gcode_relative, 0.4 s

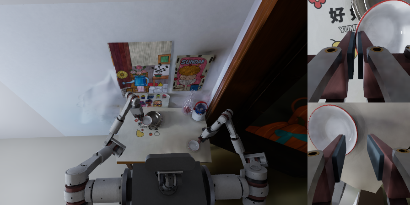R 347 -303 84, -6 19 -98, 31 -93 -20, 26. L 520 139 124, -3 -17 -98, -10 -98 17, 3. Camera -84 49 1287, 55 -1 -84, -3 -100 -1

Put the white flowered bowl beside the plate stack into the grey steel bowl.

T1 G91 G1 X0.0 Y0.0 Z0.0 A0.0 B0.0 C0.0 S26.8
T2 G91 G1 X37.5 Y-42.3 Z1.0 A3.4 B-1.7 C11.7 S0.0
